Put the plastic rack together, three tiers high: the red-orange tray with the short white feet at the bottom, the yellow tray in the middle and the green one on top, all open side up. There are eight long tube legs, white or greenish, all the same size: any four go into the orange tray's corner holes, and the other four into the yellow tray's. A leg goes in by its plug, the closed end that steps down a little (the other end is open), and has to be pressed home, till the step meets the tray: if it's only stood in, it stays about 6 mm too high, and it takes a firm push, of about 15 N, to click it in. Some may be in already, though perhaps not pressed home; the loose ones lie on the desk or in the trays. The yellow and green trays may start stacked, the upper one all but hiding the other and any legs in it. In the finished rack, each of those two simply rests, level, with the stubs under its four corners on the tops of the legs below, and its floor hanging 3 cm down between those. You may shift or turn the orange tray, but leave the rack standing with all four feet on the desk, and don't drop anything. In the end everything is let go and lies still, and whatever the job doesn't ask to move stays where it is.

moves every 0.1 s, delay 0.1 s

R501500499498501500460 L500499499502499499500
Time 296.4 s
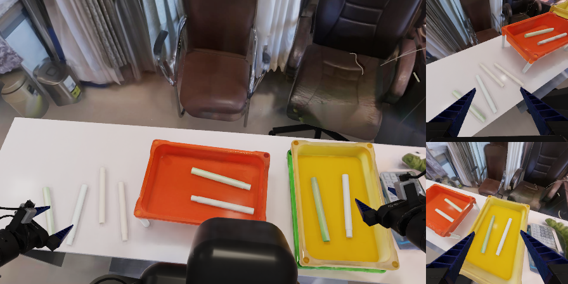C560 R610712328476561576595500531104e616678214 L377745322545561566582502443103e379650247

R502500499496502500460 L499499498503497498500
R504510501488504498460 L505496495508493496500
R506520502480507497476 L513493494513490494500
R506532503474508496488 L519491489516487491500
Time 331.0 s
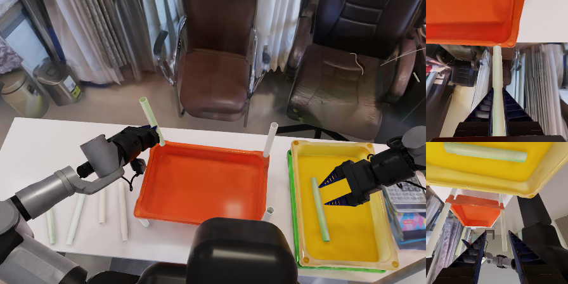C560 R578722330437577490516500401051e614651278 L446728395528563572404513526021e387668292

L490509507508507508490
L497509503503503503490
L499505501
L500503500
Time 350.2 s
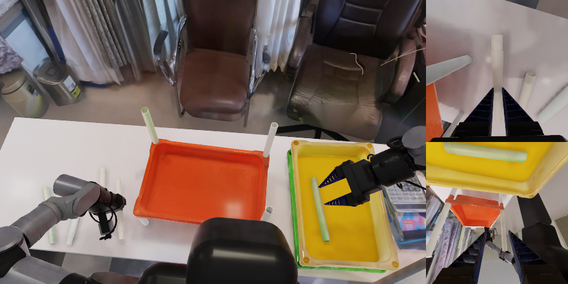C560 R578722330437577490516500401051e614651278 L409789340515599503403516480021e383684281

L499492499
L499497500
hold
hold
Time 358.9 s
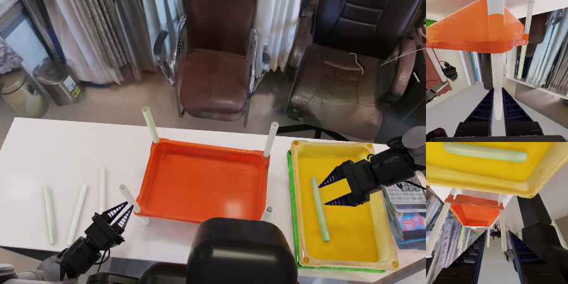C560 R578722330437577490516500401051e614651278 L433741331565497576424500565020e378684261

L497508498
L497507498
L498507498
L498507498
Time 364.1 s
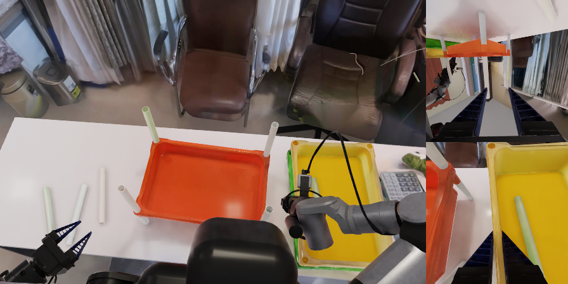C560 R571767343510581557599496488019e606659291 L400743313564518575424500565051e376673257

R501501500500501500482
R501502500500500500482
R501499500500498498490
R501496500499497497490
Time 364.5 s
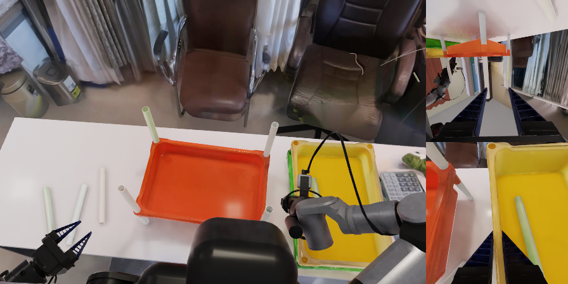C560 R571767344510581557599495489018e606659291 L400743313564518575424500565051e376673257

R501489499499497497490
R500483500
R500478501
R500476503
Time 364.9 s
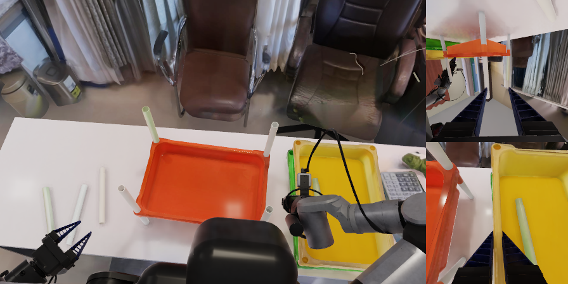C560 R571763343511582556599493492018e607656290 L400743313564518575424500565051e376673257

R499479504
R499484503
R499491502
R499495502
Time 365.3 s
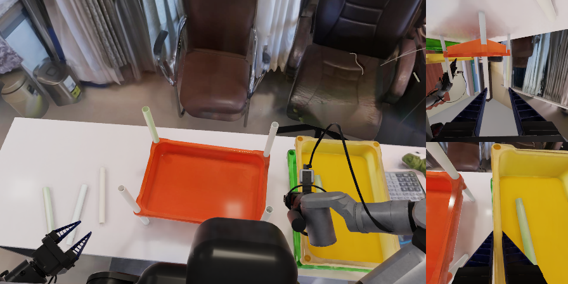C560 R571756343511582556599493492018e608651287 L400743313564518575424500565051e376673257

R500497502
R500497502
R500497502
R499498502
hold
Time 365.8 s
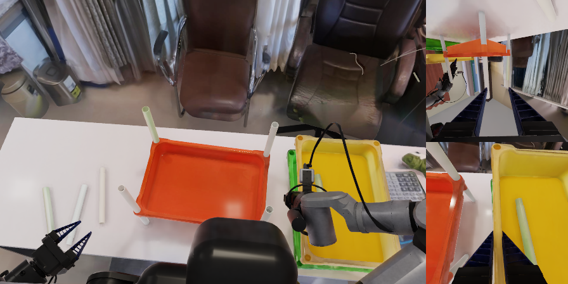C560 R571756343511582557599493492018e608651287 L400743313564518575424500565051e376673257

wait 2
R500498500
R500496500
R500491500
R500488500
R500483500
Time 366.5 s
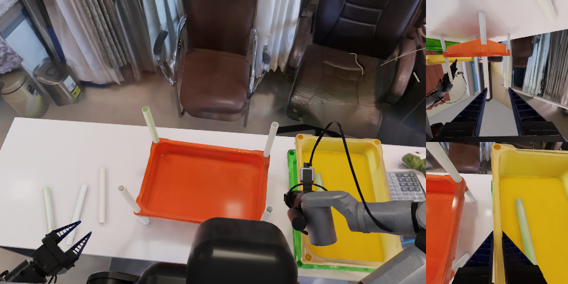C560 R571753343511582557599492492018e608649286 L400743313564518575424500565051e376673257

R500479500
R499474501
R498470501
R498465500
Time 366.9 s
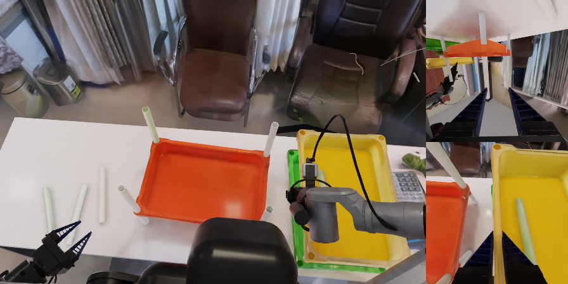C560 R571743343511582556599492492018e610644280 L400743313564518575424500565051e376673257

R497461500
R496458502
R495455502
R495454502
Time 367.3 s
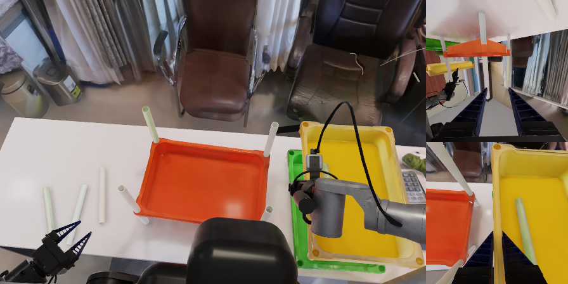C560 R570726342511582556599492492018e611638273 L400743313564518575424500565051e376673257

R495454503
R493454504
R491454504
R488455503502497500490
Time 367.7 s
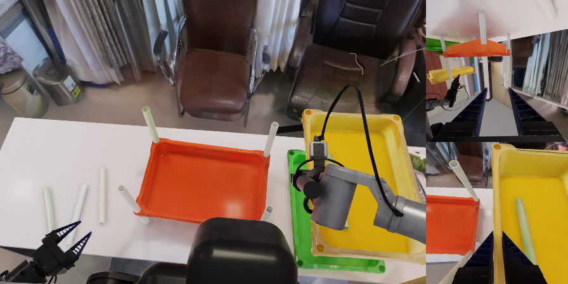C560 R567710342511582556599492492018e611634269 L400743313564518575424500565051e376673257

R486457502502494500490
R481459502501491501490
R478461502501488501490
R475467501501487501490
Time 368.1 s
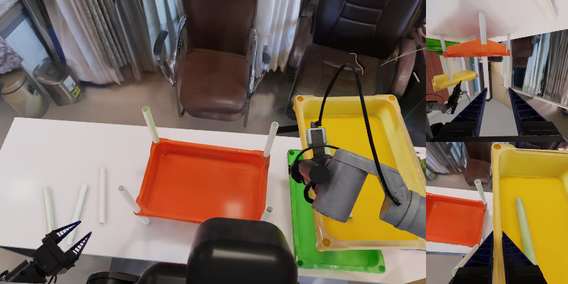C560 R561693342505582557600492504018e609631267 L400743313564518575424500565051e376673257

R474472499501487500490
R472477498501486500490
R471481498501486501490
R470485497501486501490
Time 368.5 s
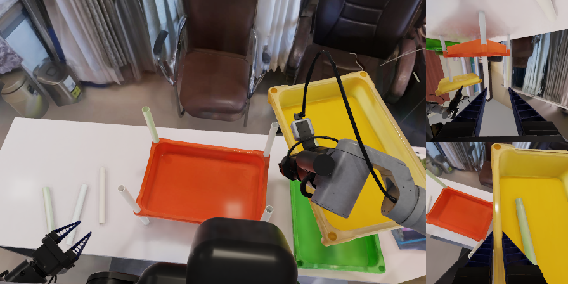C560 R550683341493582557597491524018e606628268 L400743313564518575424500565051e376673257

R469486497501485501490
R468489496501485501490
R468490495501486501490
R468493494500486500490
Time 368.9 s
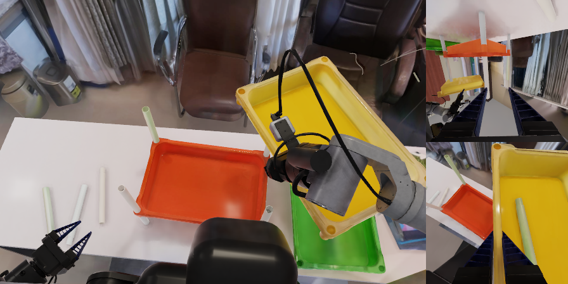C560 R537678339480581555589491545018e603625270 L400743313564518575424500565051e376673257

R467494494500486501490
R467495493500486501490
R467495493500486501490
R466497493500486501490
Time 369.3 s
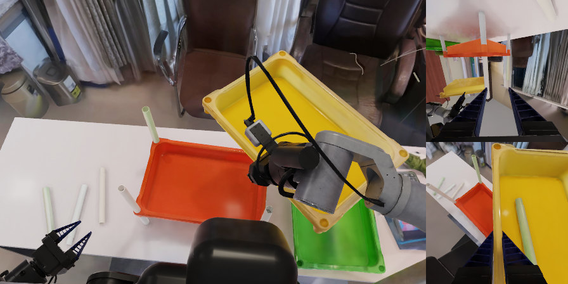C560 R523676337469581549577491563018e599623274 L400743313564518575424500565051e376673257

R466498492500486501490e486493507
R466499491500486501490e486494507
R468498493501486501490
R467501491500485501490
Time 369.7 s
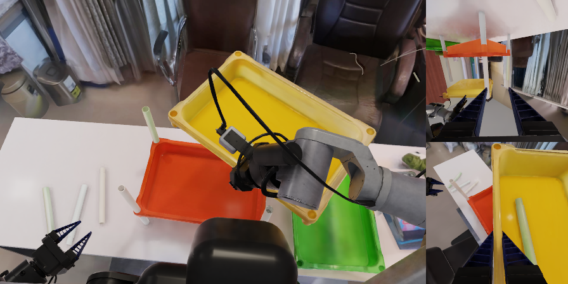C560 R509676333460581542562491578018e594621278 L400743313564518575424500565051e376673257

R467503491500486501490
R468505491500486501490
R469506490500486501490
R472509490500487501490
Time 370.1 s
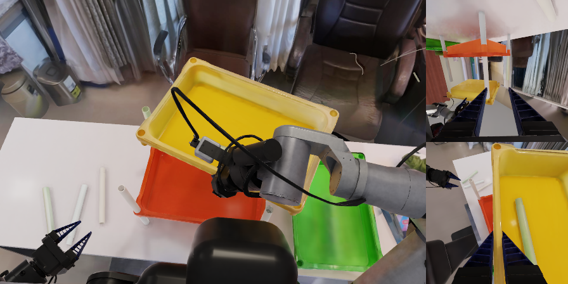C560 R496678329452582532543490590018e588621284 L400743313564518575424500565051e376673257

R474511491500487501490
R479514493499489501490
R482515494499491502490
R486515495500492501490
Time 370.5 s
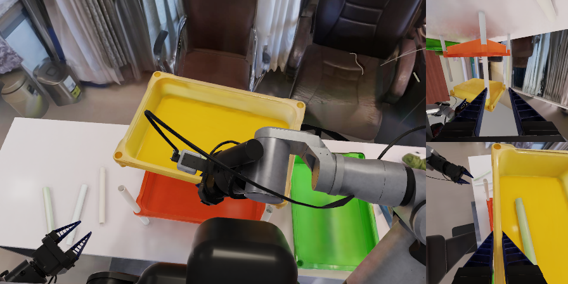C560 R487684326447582523526491596018e583623290 L400743313564518575424500565051e376673257

R489515495500493501490
R493514496500494501490
R496513498500496501490
R497508499
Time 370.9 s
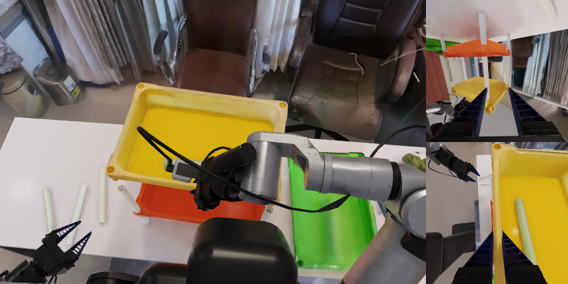C560 R483690324444581517517491598018e582626293 L400743313564518575424500565051e376673257

R497505500500498500490
R498502501
R499500502
R499498502
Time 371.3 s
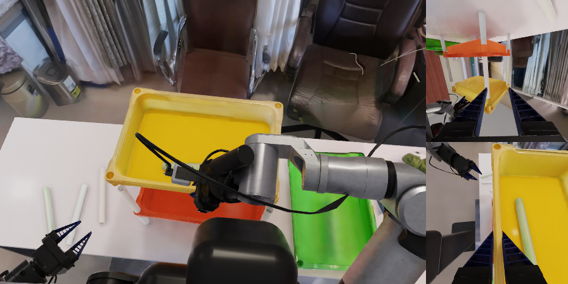C560 R483693323444582516514491599018e581627294 L400743313564518575424500565051e376673257

R499498502
R499498502
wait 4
R502507499
R505515498499500500490
